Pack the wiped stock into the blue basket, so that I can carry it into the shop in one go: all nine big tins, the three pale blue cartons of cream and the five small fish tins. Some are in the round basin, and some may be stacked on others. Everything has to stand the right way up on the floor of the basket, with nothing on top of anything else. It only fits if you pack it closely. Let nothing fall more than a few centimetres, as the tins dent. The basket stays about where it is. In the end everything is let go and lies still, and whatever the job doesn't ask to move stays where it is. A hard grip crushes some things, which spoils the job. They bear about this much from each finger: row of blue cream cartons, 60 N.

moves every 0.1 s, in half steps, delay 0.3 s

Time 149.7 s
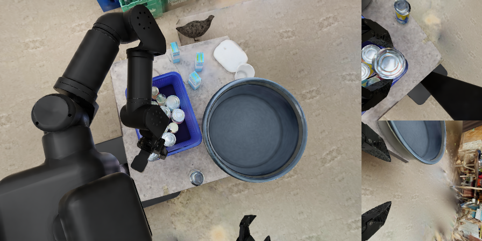C582 R595727170569559542553499415094e467687145 L470729242484594469410500544072e465631335

L500504512
L500504512
L499504513500502500490
L497504512
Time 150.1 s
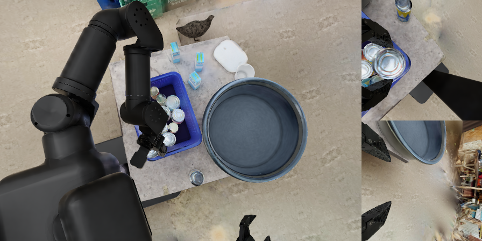C582 R595727170569559542553499415094e467687145 L469730245484594470411499545072e463630336

L500504512
L503502507
L502500504
hold
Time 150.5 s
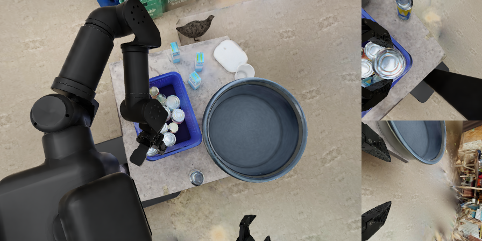C582 R595727170569559542553499415094e467687145 L468732247483594470411499546072e461629337

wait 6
L499526497
L499554497
L496572500
L491572499
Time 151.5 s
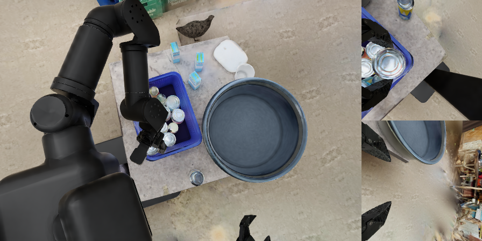C582 R595727170569559542553499415094e467687145 L469732248484594470411499546072e460628337

L492572505
L494566510
L494546510
L495536508
